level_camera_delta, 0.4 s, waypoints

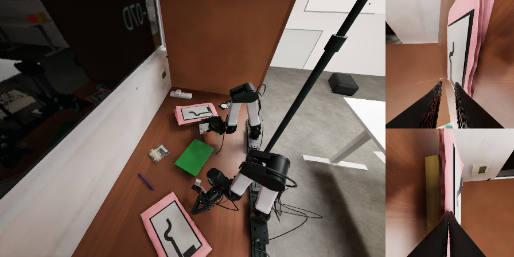R 71 758 794, -59 25 77, -6 -96 27, 1. L 8 762 198, -78 31 -55, 26 95 18, 20. Camera 835, 0 73 69, 100 0 0

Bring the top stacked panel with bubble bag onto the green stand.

R508496474500502498499 L498499505502503499501
